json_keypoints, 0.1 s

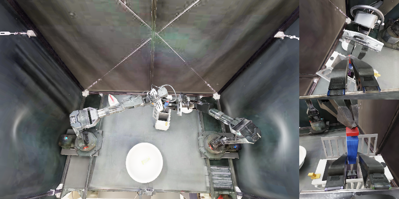R 240 -112 221, 14 95 -27, 99 -15 -2, 22. L 242 -103 298, 32 -77 -56, -93 -38 -2, 0. Camera -166 17 1135, 44 0 -90, 2 -100 1
{"right": {"points": [223.8, -226.9, 253.5, 219.7, -109.4, 221.8, 260.9, -115.5, 221.0]}, "left": {"points": [203.5, -11.0, 364.6, 232.6, -106.8, 297.7, 251.2, -99.3, 298.0]}}

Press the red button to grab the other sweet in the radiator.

{"right": {"points": [223.8, -226.9, 253.5, 230.4, -110.9, 221.6, 250.2, -113.9, 221.2]}, "left": {"points": [203.1, -10.7, 355.0, 231.6, -105.0, 285.8, 250.1, -97.4, 286.0]}}
